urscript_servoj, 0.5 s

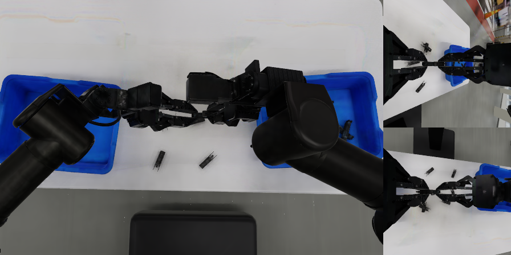R joints -56 -32 62 -111 13 66 81, 438 -43 150, 0 33 -94, 100 1 0, 13. L joints -39 42 -51 -99 22 25 -54, 437 11 115, 1 -79 -61, -100 -1 -1, 13. Camera 300 8 851, 14 0 -99, 2 -100 0
servoj([-0.9770, -0.5503, 1.0846, -1.9297, 0.2290, 1.1573, 1.4132]) # right
rq_move(222) # right
servoj([-0.6789, 0.7354, -0.8972, -1.7332, 0.3766, 0.4390, -0.9350]) # left
rq_move(222) # left

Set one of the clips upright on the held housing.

servoj([-0.9724, -0.5312, 1.0933, -1.9244, 0.2323, 1.1774, 1.3982]) # right
rq_move(255) # right
rq_move(255) # left
